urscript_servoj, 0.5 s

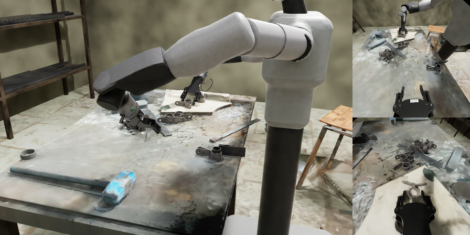R joints 22 58 -29 -76 23 4 70, 439 -266 32, 19 71 -68, 96 -26 0, 54. L joints -111 59 145 -65 -67 -28 -79, 415 320 136, -8 -70 -71, -99 11 0, 56. Camera 37 1234 565, 27 -89 -37, -96 -29 -1
servoj([0.3912, 1.0186, -0.5042, -1.3277, 0.3946, 0.0785, 1.2215]) # right
rq_move(60) # right
servoj([-1.9426, 1.0370, 2.5299, -1.1410, -1.1747, -0.4803, -1.3866]) # left
rq_move(54) # left

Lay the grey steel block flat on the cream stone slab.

servoj([0.5002, 1.0695, -0.5372, -1.4114, 0.4600, 0.2713, 1.1800]) # right
rq_move(51) # left
